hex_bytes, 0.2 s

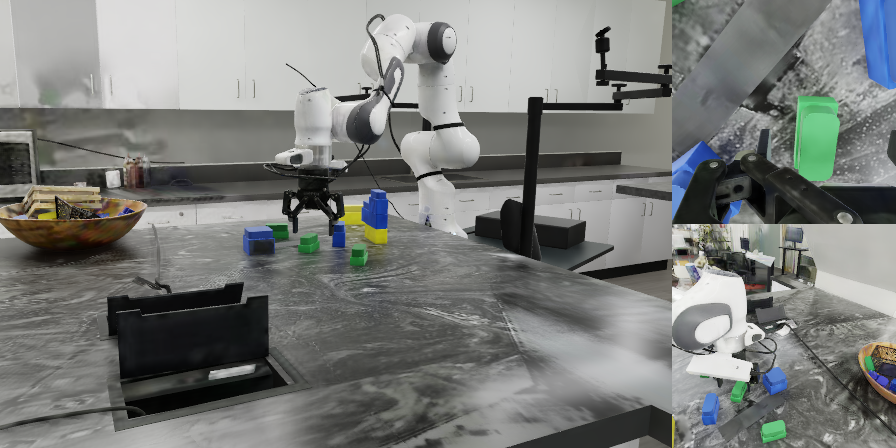R -54 287 1395, 0 100 -1, 95 0 -30, 88. Camera 325, 0 18 98, 100 -1 0

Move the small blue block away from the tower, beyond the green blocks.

86A88873980281277A481
